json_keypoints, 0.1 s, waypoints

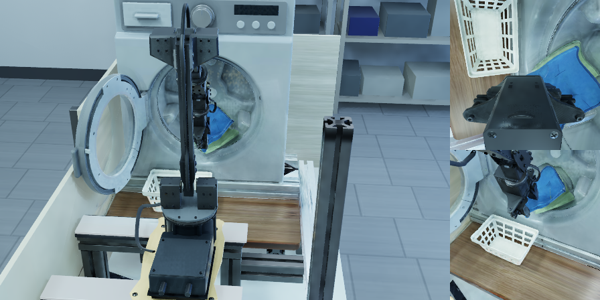R 294 14 169, 36 1 -93, 93 0 36, 31. Camera -804 -132 741, 88 8 -48, 9 -100 0
{"arm": {"points": [250.0, 13.3, 280.4, 269.7, 14.1, 159.3, 317.6, 14.2, 178.1]}}

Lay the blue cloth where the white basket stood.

{"arm": {"points": [226.7, -32.9, 258.9, 241.3, -33.4, 139.4, 260.7, -36.6, 143.5]}}
